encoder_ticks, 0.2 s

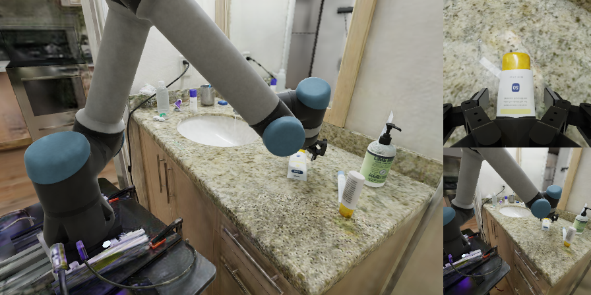R joints -229 -65 110 -146 -60 -71, 581 -279 34, 48 21 -85, 42 -91 1, 74. Camera -109 -546 407, 67 59 -45, 66 -75 2
-561,1310,3305,389,1371,1238,74

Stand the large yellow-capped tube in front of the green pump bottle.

-560,1324,3306,378,1370,1240,73
